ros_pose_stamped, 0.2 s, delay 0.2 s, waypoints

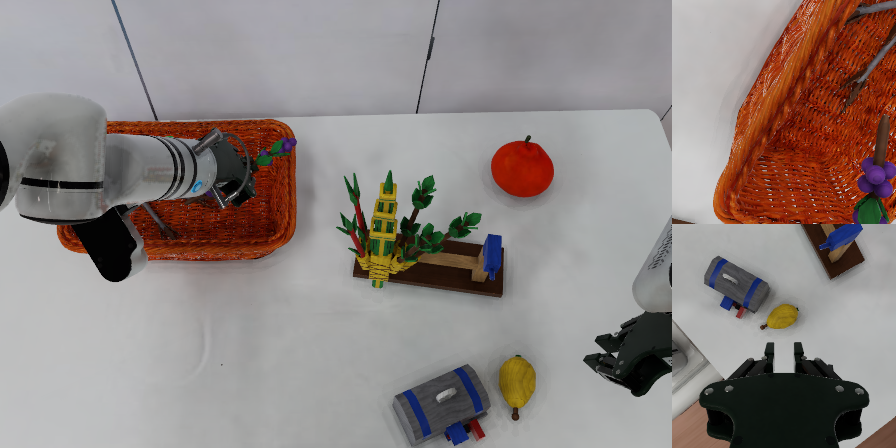R 294 -262 193, 21 27 -94, 78 -63 -1, 17. L 547 93 143, 55 -27 -79, 78 50 38, 6. Camera 110 -6 764, 50 -1 -87, -2 -100 0
right_pose: {position: {x: 0.2941, y: -0.2616, z: 0.1931}, orientation: {x: -0.889, y: -0.423, z: -0.154, w: 0.080}}
right_gripper: {position: 0.0170}
left_pose: {position: {x: 0.5472, y: 0.0926, z: 0.1434}, orientation: {x: 0.500, y: 0.802, z: 0.032, w: 0.325}}
left_gripper: {position: 0.0057}

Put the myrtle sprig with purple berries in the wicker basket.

right_pose: {position: {x: 0.2944, y: -0.2613, z: 0.1928}, orientation: {x: -0.888, y: -0.427, z: -0.155, w: 0.076}}
right_gripper: {position: 0.0169}
left_pose: {position: {x: 0.5662, y: 0.1145, z: 0.1009}, orientation: {x: 0.358, y: 0.859, z: 0.074, w: 0.357}}
left_gripper: {position: 0.0000}
